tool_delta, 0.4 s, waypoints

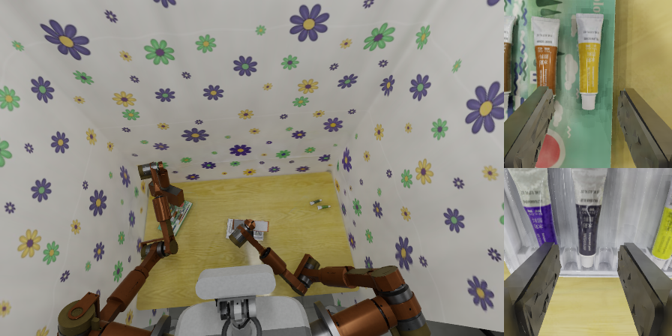R -12 1207 291, 2 98 21, -100 1 6, 27. L -422 1192 387, -11 94 -31, -93 1 38, 30. Camera 1255, -1 89 45, 100 1 0

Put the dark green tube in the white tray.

R496496499500500501501 L500500500500500500501
